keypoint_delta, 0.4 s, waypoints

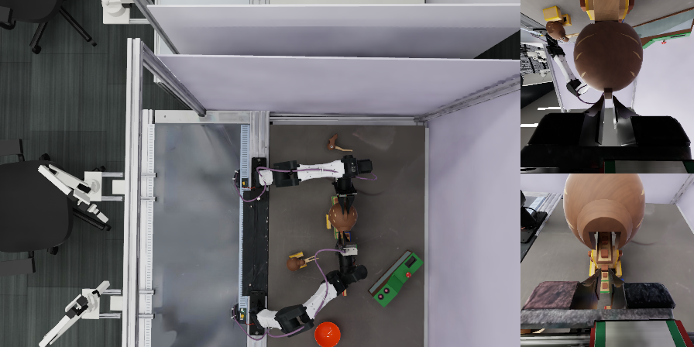R 303 1891 -221, -6 26 96, 100 -1 6, 13. L 298 1770 -109, 5 50 -87, 100 1 6, 13. Camera 2009, -3 100 2, 100 3 0

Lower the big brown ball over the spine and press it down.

R500500500513500501487501499 L498512500489500499514501501
